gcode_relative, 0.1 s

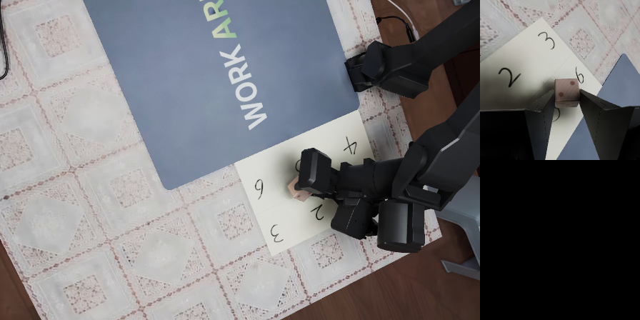R 206 140 60, 53 1 -85, 62 -69 38, 27. Camera 427 -85 748, -18 18 -97, -89 38 24

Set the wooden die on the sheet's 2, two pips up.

G91 G1 X-4.7 Y12.0 Z-3.6 A5.3 B-1.9 C0.3 S22.1
